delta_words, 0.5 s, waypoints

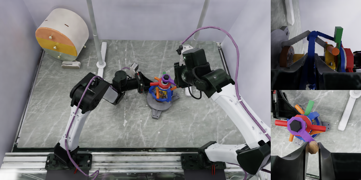R 209 700 468, -19 71 68, 96 0 27, 18. L 132 852 530, 96 0 27, 0 -100 1, 12. Camera 954, 3 86 51, 100 -4 0

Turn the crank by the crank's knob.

R left 26 down 1 near 16 tipaway 0 close 18 L right 2 away 1 tipnear 1 close 12
